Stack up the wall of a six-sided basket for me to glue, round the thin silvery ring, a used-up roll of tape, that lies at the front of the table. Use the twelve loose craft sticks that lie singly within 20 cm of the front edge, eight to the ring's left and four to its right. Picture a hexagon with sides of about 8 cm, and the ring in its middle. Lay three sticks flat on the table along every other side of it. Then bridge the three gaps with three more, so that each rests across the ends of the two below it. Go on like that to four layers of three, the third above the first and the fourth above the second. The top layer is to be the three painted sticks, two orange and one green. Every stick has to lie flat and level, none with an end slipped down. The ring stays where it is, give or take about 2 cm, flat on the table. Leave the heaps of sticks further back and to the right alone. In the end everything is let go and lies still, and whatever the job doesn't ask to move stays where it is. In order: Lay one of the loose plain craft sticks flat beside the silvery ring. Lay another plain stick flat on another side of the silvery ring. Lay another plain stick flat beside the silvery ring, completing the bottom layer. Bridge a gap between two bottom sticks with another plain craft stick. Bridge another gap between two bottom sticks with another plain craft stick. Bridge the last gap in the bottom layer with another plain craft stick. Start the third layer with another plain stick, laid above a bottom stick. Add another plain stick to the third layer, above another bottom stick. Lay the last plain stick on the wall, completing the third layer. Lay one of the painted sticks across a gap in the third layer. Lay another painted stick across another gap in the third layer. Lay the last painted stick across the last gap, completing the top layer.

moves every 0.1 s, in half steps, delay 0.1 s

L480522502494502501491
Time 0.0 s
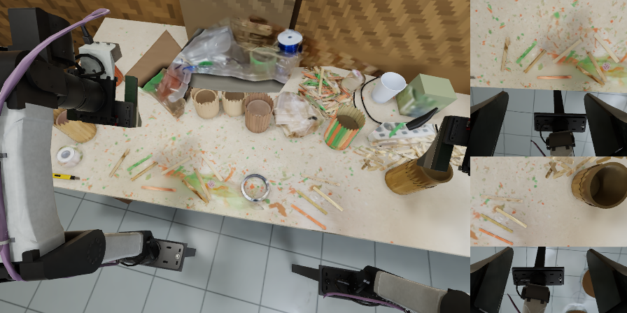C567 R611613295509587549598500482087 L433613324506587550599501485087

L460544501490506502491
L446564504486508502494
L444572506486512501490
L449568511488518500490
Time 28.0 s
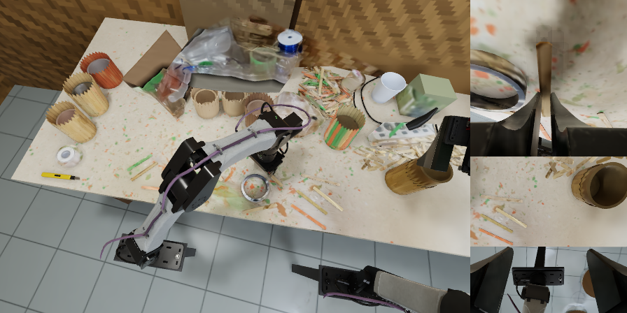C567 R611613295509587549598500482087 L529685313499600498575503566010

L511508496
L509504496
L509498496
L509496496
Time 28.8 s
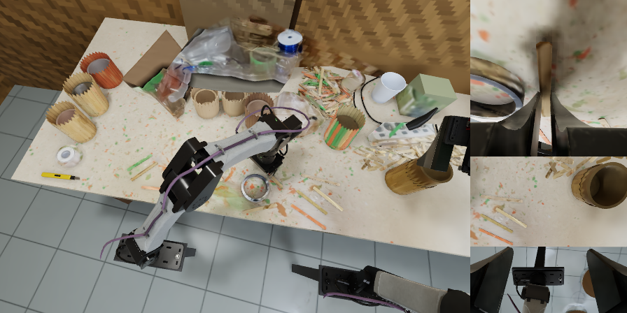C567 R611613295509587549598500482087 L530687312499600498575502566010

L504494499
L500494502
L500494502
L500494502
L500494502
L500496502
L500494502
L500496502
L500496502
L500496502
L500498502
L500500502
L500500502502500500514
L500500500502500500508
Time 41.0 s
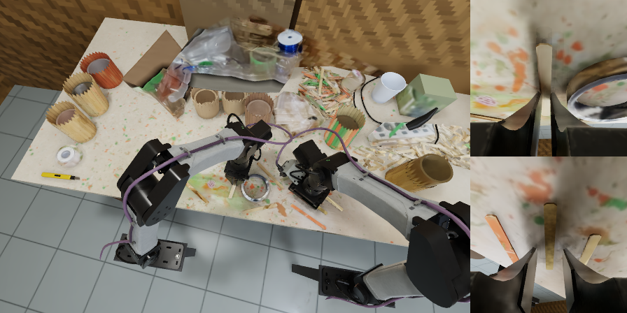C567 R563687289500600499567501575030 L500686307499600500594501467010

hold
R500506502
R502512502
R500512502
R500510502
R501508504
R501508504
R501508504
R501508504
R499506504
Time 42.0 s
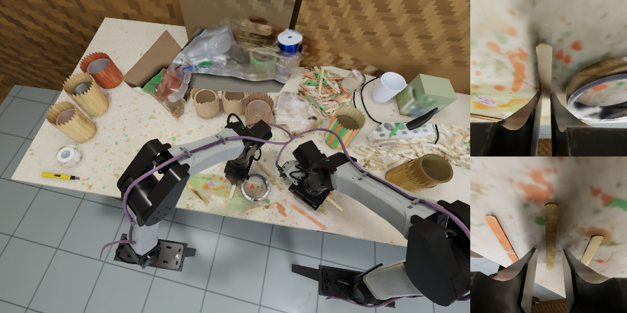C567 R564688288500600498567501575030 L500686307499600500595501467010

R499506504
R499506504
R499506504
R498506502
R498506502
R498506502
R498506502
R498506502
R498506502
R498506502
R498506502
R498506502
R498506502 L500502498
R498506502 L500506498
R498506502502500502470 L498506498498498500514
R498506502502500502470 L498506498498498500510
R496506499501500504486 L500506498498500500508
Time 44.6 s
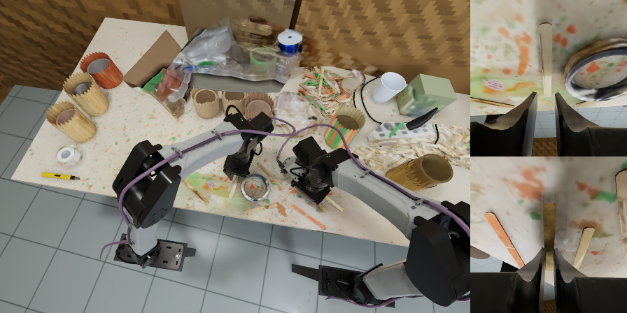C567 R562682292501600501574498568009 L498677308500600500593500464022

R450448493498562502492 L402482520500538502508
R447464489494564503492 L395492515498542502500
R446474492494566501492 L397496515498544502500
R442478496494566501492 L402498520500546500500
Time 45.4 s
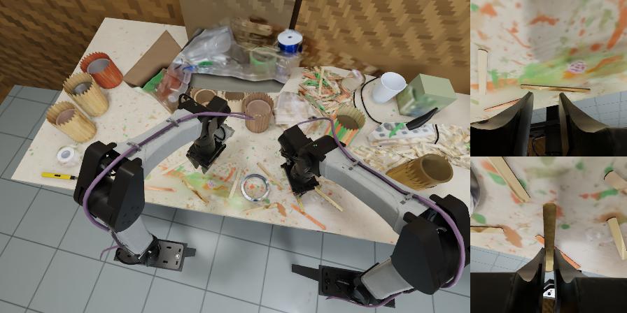C567 R547678294501600502598499518009 L469675316499600498579499438029

R441482501494568501492 L411506526504548497500
R441486501494568501492 L412514528504548497500
R457484498494550501492 L441514521506538497500
R461488497496546503492 L449522521506536497500
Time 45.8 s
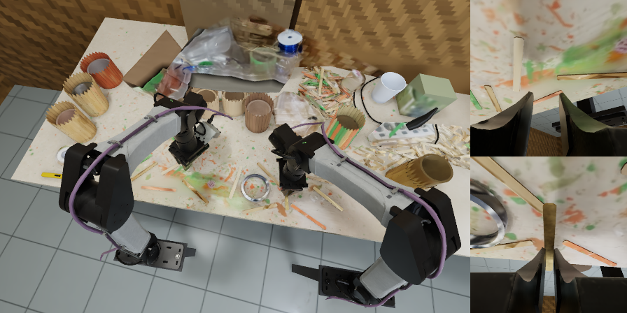C567 R539679295501600502599499490009 L455676319499600496568498427029

R463490499496544503492 L453526523508534497500
R460492501496542503492 L451528521508532497500
R464492502496532503492 L460522517508524499500
R472496503499522504492 L480526514508520499500
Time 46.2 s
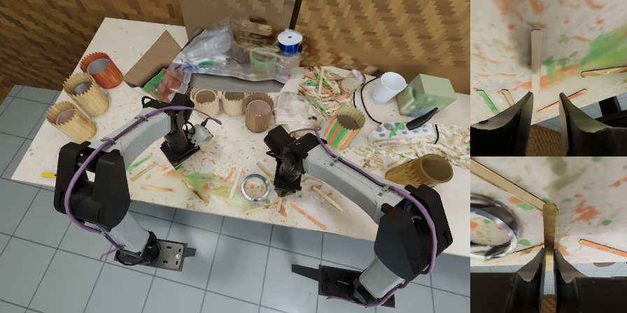C567 R536681295502600500596498473009 L448679321499600496559497420029

R478500504501514504492 L494530511508516499500
R481504506501510504492 L496534509506510499500
R482510503501506504492 L495532507506508499500
R486512501501506504492 L495532507504506499500
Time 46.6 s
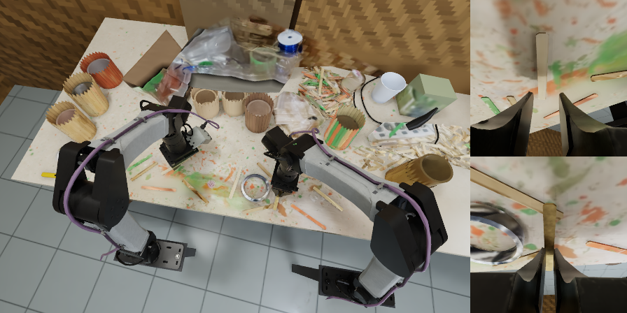C567 R535683295502600500595498469009 L448682322500600499556499417029

R487512498499504504492 L494534503502506500500
R486512499 L494534503
R486512501 L494538501
R487508498 L494536499
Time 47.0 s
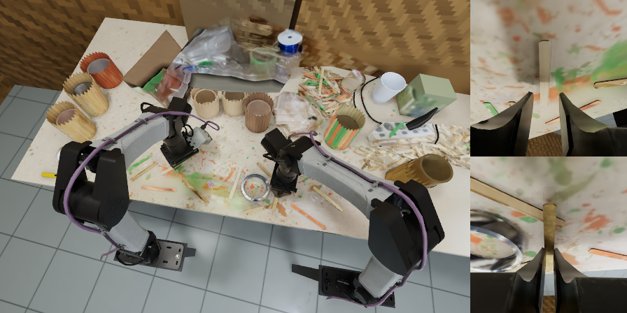C567 R535686295502600500595498469009 L448684322500600500556500417029

R487502498 L494532499
R486496499 L494526499
R487494498 L493524497
R487494498 L493522497
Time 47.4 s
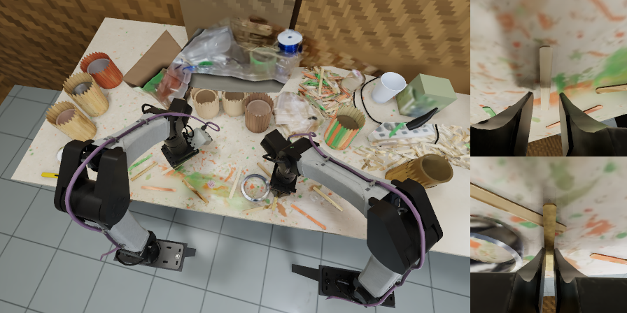C567 R535687296502600501595498469009 L449685323501600501556500417029

R487494496 L493522495
R489494498 L493518497
R491494497 L496512499
R494494501 L498504500
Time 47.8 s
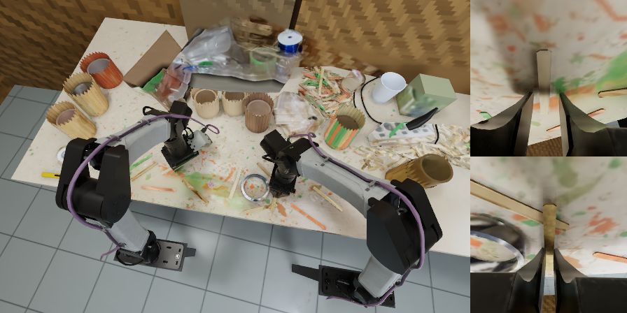C567 R534687295501600500595499468009 L448688322500600499554499416029

R496494503
R498494502
R498494502
R498494502
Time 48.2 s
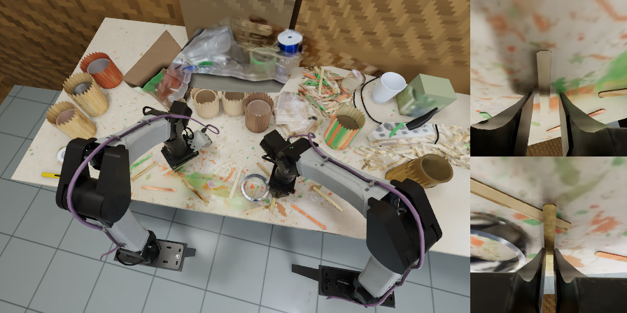C567 R534687295500600500595500467009 L448688322500600499554499416029

hold
hold
R504500497
R503500495
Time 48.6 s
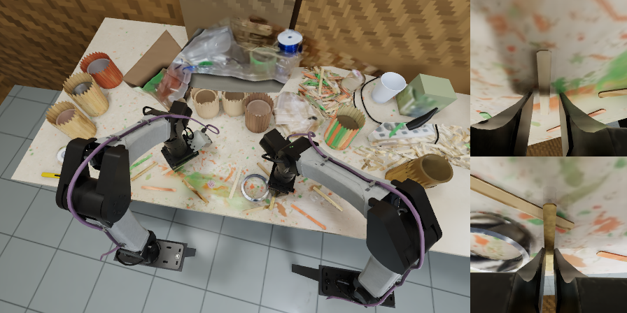C567 R533686296500600500595500467009 L448687322500600499554499416029

R503500495
R503500495
hold
hold
hold
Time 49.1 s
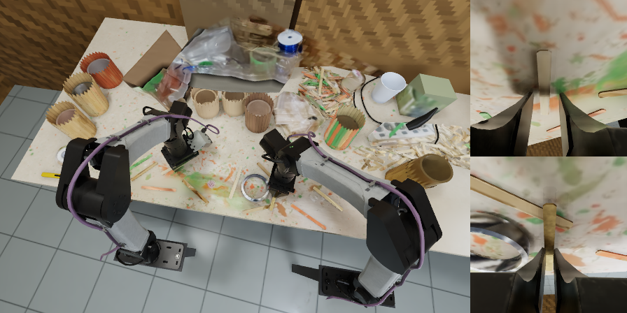C567 R533686295500600500595500467009 L448687322500600499554499416029

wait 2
R500504500 L498504502
R500508500 L498504502
R500508500500500500514 L498504502502502500471
R502508500500500500510 L498504502502502500471
R502506500500500500507 L500506500500500500486
R502506500 L500504498500500500491
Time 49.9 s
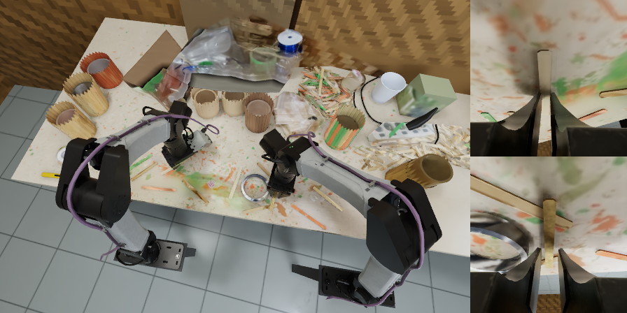C567 R533686295500600500595500467019 L448687322500600499554499416010

R500506500 L500504498500500500491
R502506500 L500504498500500500491
R502472500 L499480496
R502438500 L499456496
R516428499502484500500 L518434499500504500491
R531428501502470502500 L536410498500510500491
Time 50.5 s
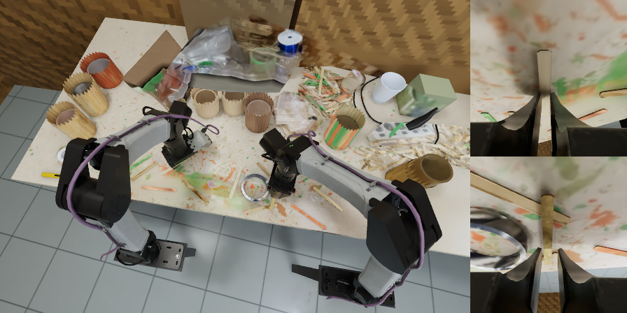C567 R533683295501600499595499468019 L448687322500600498554499416010

R534444496502470502500 L536414499502510500491
R550452495504462501507 L557428490502512500491
R565458500507458503507 L571444479500510500491
R565462498507462503505 L570452481500508500491
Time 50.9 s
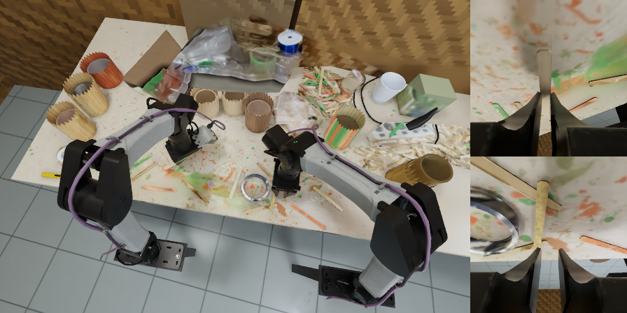C567 R538679294501600498599498484024 L455680323500600499546499411010

R576470492505458503505 L577458486500506500491
R579478490504452501505 L579466488500504500491
R570480491504458501500 L571474487
R571480497507454503500 L576482484496502503491
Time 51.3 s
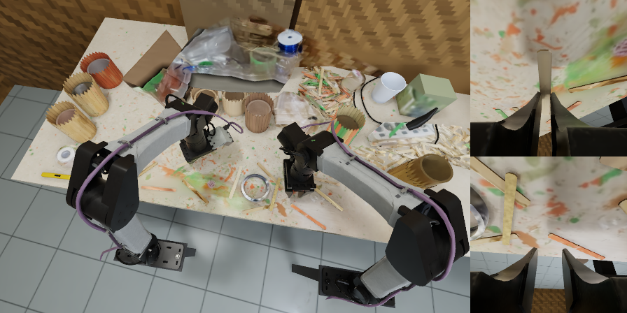C567 R549678293502600496600498501029 L468677323501600502539501408010

R573480499507452505500 L578482482494502503491
R567482500507456505500 L570480485496502503491
R570482504509454504500 L576480484496504503491
R570482504509450504500 L576480482496504503491
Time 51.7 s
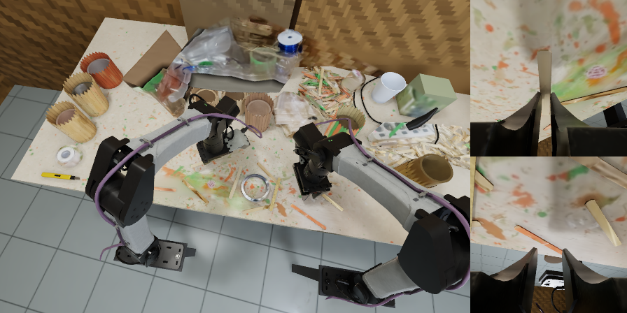C567 R559677291502600495598499520029 L479677322501600501534501406010

R562484503511456504500 L568480484
R566484506511454504500 L572482481496502503491
R570486506511450504500 L576480480497504505491
R563486509511456504500 L570480481
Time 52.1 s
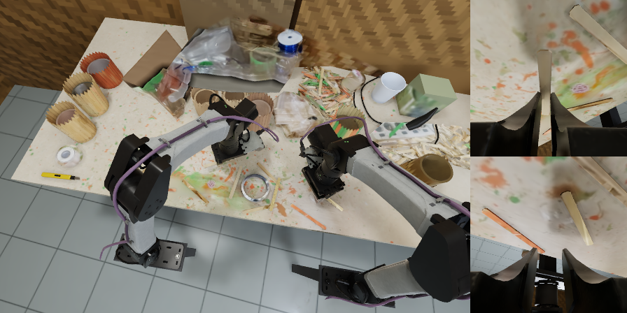C567 R570677290502600494592501538029 L491677322501600501529501404010

R567490508513454504500 L573484479497504505491
R571492510513450504500 L571488477497504505491
R563494509513456504500 L564488480497504505491
R563498513513456504500 L563494478497504505491
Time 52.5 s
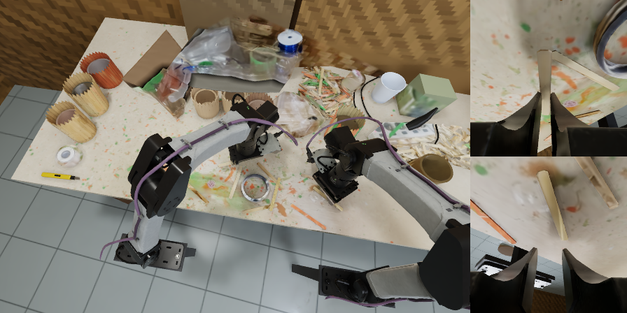C567 R580677288501600493584503555029 L504678321502600501523501403010

R557500514515456503500 L559494479497504505491
R557502512514458501500 L557496479497502505491
R545498514514464501500 L545494478497500505491
R528494519514474501500 L523500480497498507491
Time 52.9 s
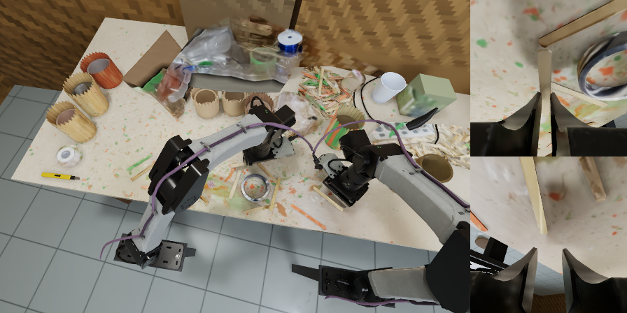C567 R588679288500600493573505568029 L513680321502600501518501402010

R516492520514482501500 L507506481497496505491
R511490516514490499500 L501510484497496505491
R509490515514494499500 L501512486497494505491
R508490513514496499500 L501516486497494505491
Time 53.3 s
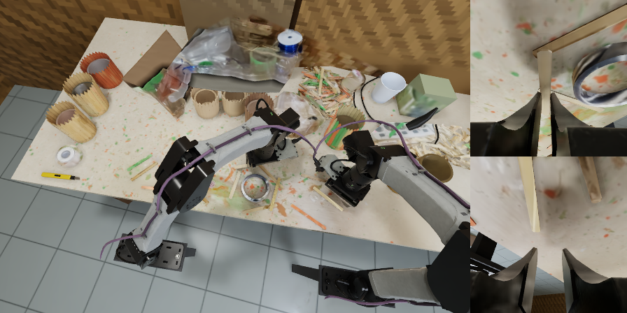C567 R589679288500600494569505572029 L514681320501600500517500402010

R508490513512496500500 L504520487499494504491
R508490513510498500500 L504522487
R506494511508498499500 L506522489
R503498506 L506516489
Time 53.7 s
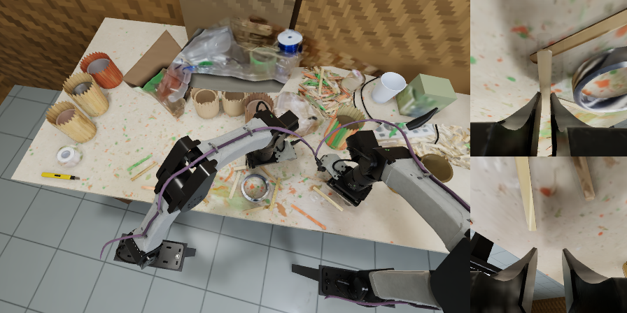C567 R590678290500600498568501573029 L513685319500600500518500402010

L508508490
L506504489
L506502489
L506502489
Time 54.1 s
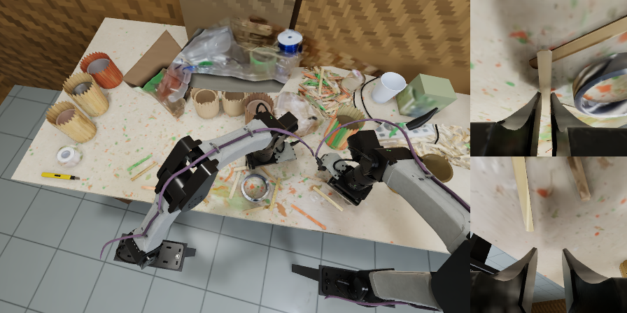C567 R590678290500600500568500573029 L513686320500600500518500402010

L506500489
L504500489
L503500493
hold
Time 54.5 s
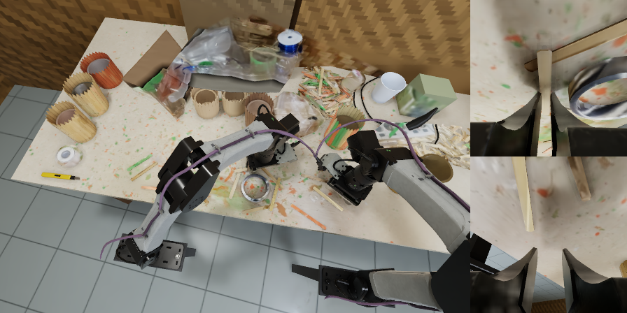C567 R590678290500600500568501573029 L514686318500600500520500402010

hold
L498496500
L498496500
L498496500
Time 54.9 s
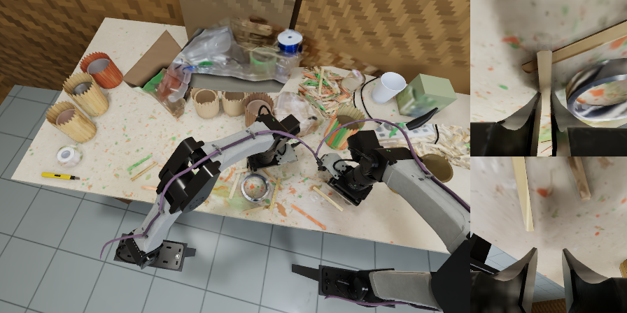C567 R590678290500600500568500573029 L514686318500600499520499402010

L498496500
L498496500
L498496500
L498496500
L498496500
hold
L500496502
L500496502
L500496502
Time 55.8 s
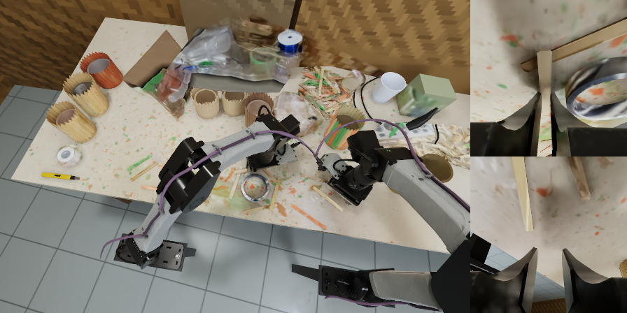C567 R590678290500600500568500573029 L514686318499600499520499402010

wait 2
L500500502
L502502502
L502502502500502498514
L502502502500502498508
L502502502500502498506
hold
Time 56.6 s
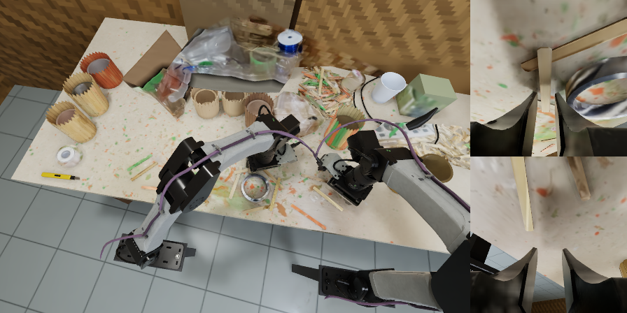C567 R590678290500600500568500573029 L514686318499600499520499402018

hold
hold
hold
L500468502
L500434502
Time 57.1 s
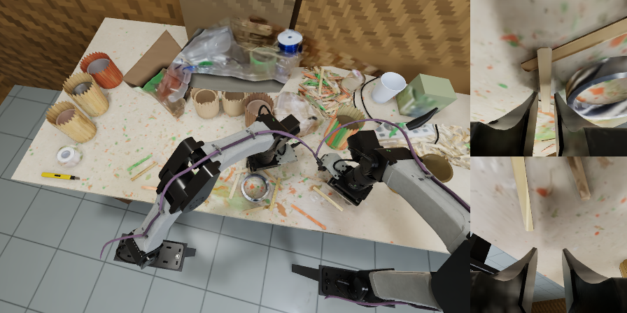C567 R590678290500600500568500573029 L514686318499600499520499402018

L485426495500514500500
L463434484500530500500
L429454466499540504508
L411460459498546502508
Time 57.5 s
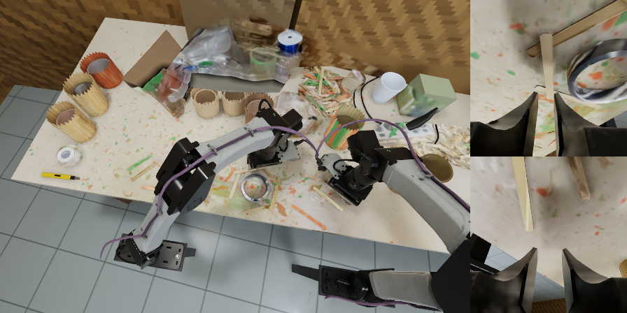C567 R590678290500600500568500573029 L511679316499600499509499400020

L436468473502536498505
L442476484505536493505
L441486488506540491505
L448490491505532493500
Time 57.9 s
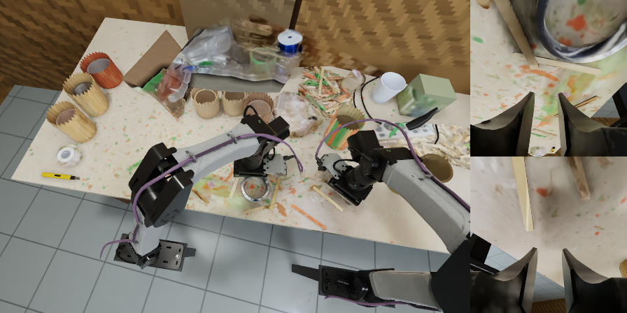C567 R590678290500600500568500573029 L499676310496600496490496401029

L448486491506534491500
L446488492508538488500
L449490489507532493500
L445488488507534493500
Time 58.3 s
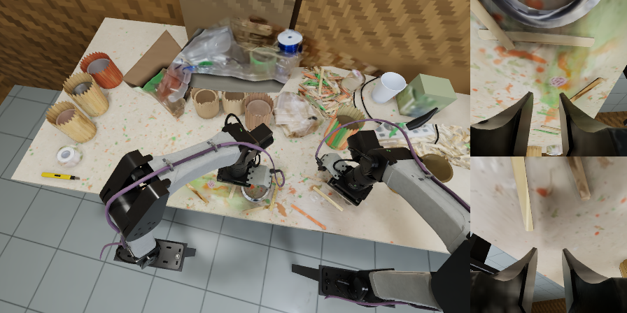C567 R590678290500600500568500573029 L489676306496600496473495404030

L443490488506540491500
L445494488505532493500
L443498486505534493500
L440506484505538493500
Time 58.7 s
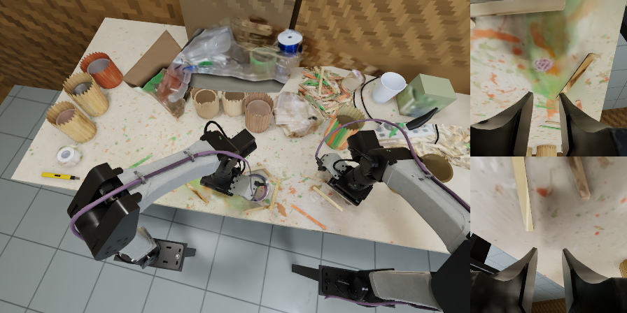C567 R590678290500600500568500573029 L481675303498600498457497410030

L446510483503532495500
L448516485505534495500
L457522489507532493500
L451528487505532495500
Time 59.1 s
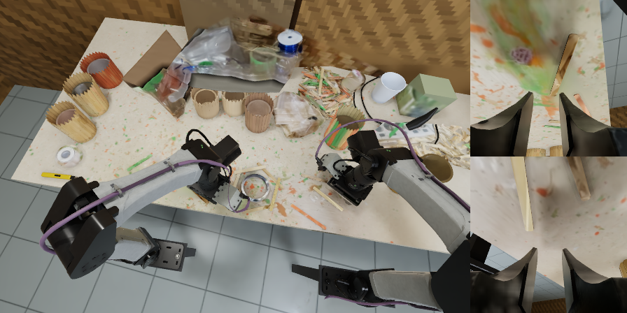C567 R590678290500600500568500573029 L471678299497600497443496418030

L464518494505524495500
L486520502507516493500
L497524507507510493500
L499528506507504495500
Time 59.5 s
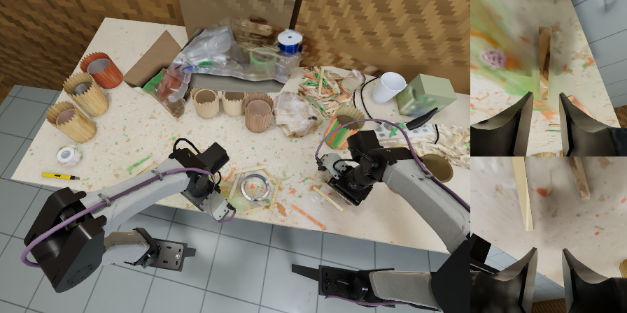C567 R590678290500600500568500573029 L467681297498600497435496424030

L499526506505502495500
L499524504505500495500
L496526503
L496528501
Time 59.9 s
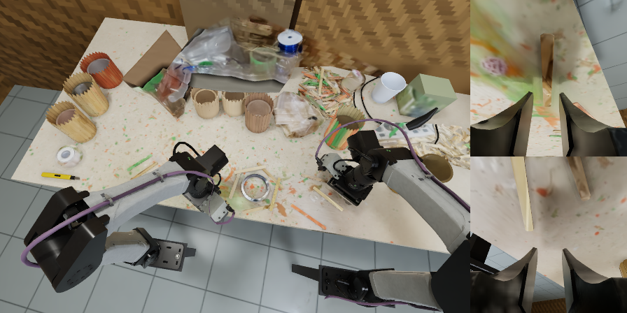C567 R590678290500600500568500573029 L467684298500600499434499425030

L496528501
L496526501
L494520499
L494514499
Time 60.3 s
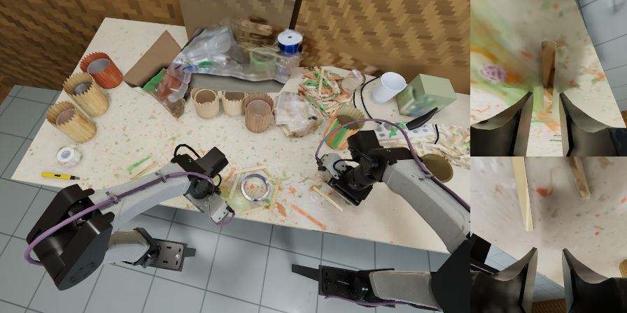C567 R590678290500600500568500573029 L467686298500600500434500425030

L493512497
L491512496
L491512496
L491508497
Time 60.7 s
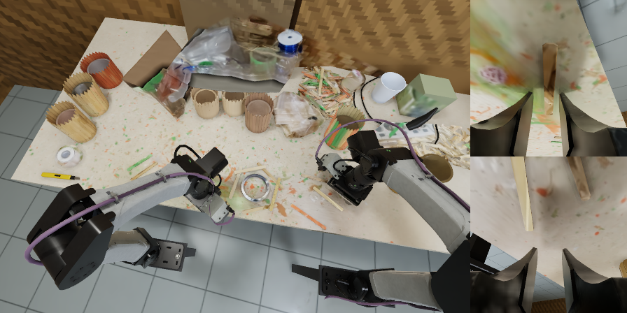C567 R590678290500600500568500573029 L467687298500600500434500425030

L496504501
hold
hold
L500502502500498500471
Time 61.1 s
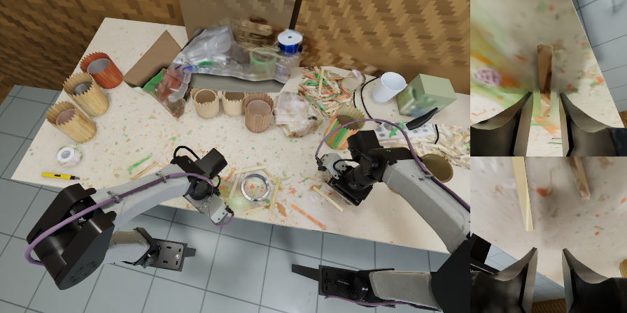C567 R590678290500600500568500573029 L467688298500600500434500425030

L500502500500498500471
L500480500500500500485
L500456500500500500491
L520434496500502500491
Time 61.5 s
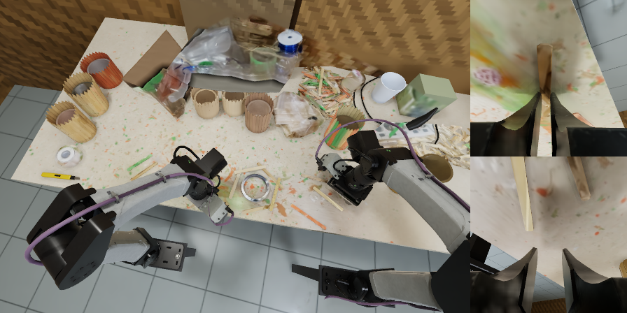C567 R590678290500600500568500573029 L466687298499600499434499425010

L541416493502506500491
L543422488502506498491
L552444474498506500491
L557460465496502503491
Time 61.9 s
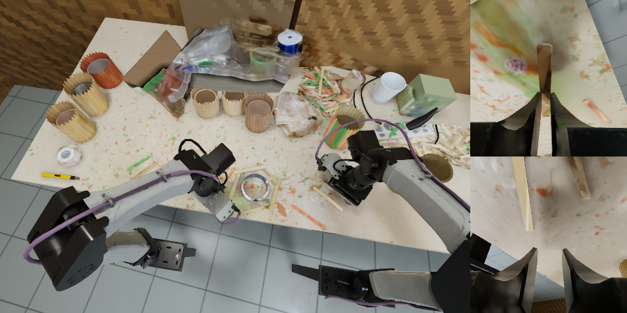C567 R590678290500600500568500573029 L474679299501600501430502428010

L575468464496502503491
R484504503 L581482465497500505491
R467508506 L579490467497498505491
R452512507 L577494468497498505491
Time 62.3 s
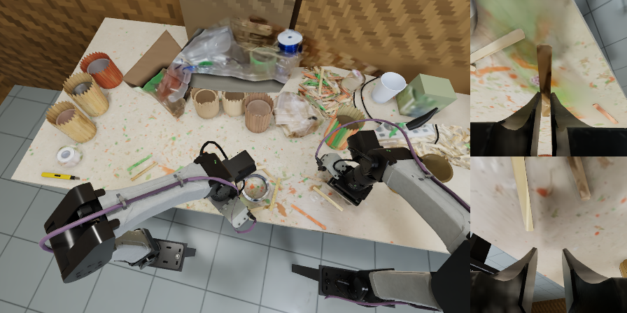C567 R589678290500600500568500574029 L487677294501600501426501433010

R447516510 L580496469498498502491
R450518513500506500500 L576498472498498502491
R456522516500508500500 L568500473498498502491
R461522521500508502500 L559500477
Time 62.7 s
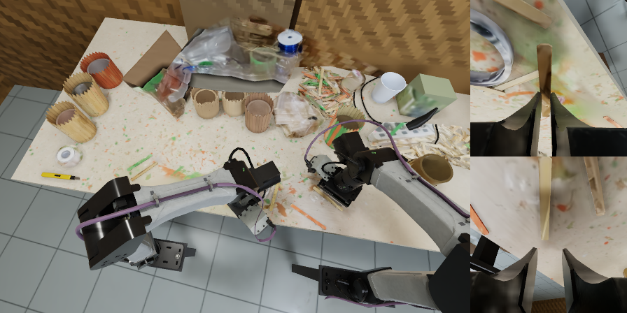C567 R581679289500600499566501575029 L500679291500600500424500435010

R474516523502506502500 L538494483
R482524524502506502500 L520502486
R486530525504504501500 L508510490
R488536523 L506516491
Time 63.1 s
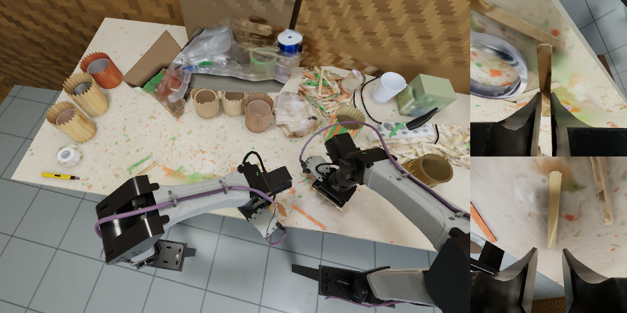C567 R579680290500600498568501574029 L504680290500600500424500435010

R489538518 L506520491
R490540512 L504522489
R492540510 L504524489
R492538510 L504524489
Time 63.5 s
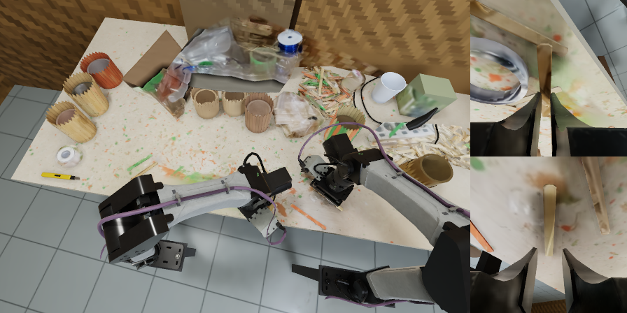C567 R579683291500600500568500574029 L504682290500600500424500435010

R492538510 L504524489
R491534508 L504518489
R493528507 L504512489
R493522507 L504506489
